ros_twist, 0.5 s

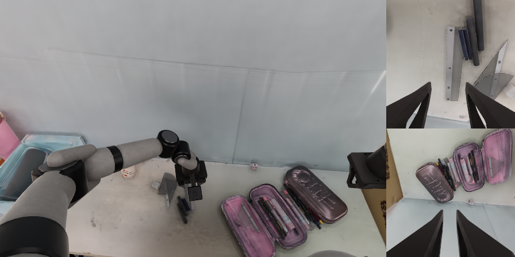R 289 -377 320, 20 1 -98, -1 100 1, 17. L 445 10 64, 0 1 -100, -16 99 1, 46. Camera -4 -13 792, 71 2 -70, 1 -100 -2

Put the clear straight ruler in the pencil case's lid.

right_twist: {linear: {x: 0.000, y: 0.000, z: 0.000}, angular: {x: 0.00, y: 0.00, z: 0.00}}
right_gripper: {position: 0.017}
left_twist: {linear: {x: 0.011, y: 0.020, z: -0.026}, angular: {x: -0.01, y: -0.01, z: -0.02}}
left_gripper: {position: 0.046}
